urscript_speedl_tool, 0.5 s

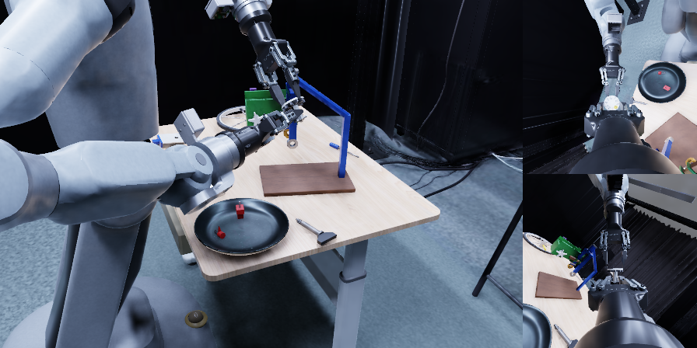R 66 340 834, 68 -5 73, 49 -71 -50, 24. L 56 316 855, 38 69 -61, -50 71 49, 48. Camera 628, 0 49 87, 100 1 0

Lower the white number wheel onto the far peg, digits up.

speedl(in_tool([-0.001, 0.000, -0.043, 0.00, 0.00, 0.00]), a=5) # right
rq_move(193) # right
speedl(in_tool([0.001, 0.000, 0.000, 0.00, 0.00, 0.00]), a=5) # left
rq_move(167) # left
